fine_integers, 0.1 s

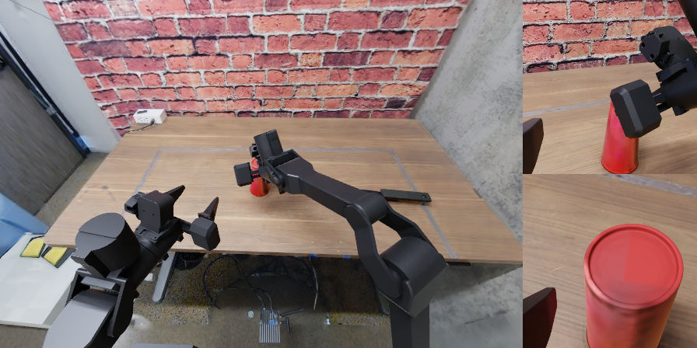R 511 32 144, 74 26 -62, 33 -94 -1, 73. L 299 162 266, 92 -38 -11, -38 -93 4, 86. Camera 17 12 637, 69 3 -73, 3 -100 -1
51141,3165,14358,-26648,-4435,-12840,7339,29918,16174,26601,21122,-3786,18847,8567

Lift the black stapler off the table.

50841,3071,14736,-26677,-4375,-12793,7348,29933,16194,26590,21122,-3770,18852,8592
